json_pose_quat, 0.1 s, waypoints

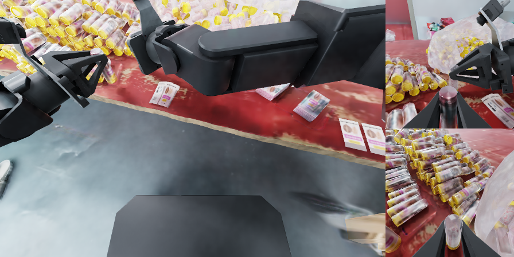R 564 147 63, 67 65 -36, 70 -71 1, 19. L 497 213 78, 82 -57 1, -57 -82 1, 19. Base. Camera 219 25 275, 51 0 -86, 0 -100 1
{"right": {"position": [0.564, 0.147, 0.063], "rotation": [0.213, -0.762, -0.314, -0.525], "gripper": 0.019}, "left": {"position": [0.497, 0.213, 0.078], "rotation": [0.216, 0.674, -0.209, 0.675], "gripper": 0.019}, "base": [0.000, 0.000, 0.000]}

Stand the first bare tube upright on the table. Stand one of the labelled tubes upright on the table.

{"right": {"position": [0.564, 0.148, 0.056], "gripper": 0.000}, "left": {"rotation": [0.218, 0.673, -0.209, 0.675], "gripper": 0.000}}
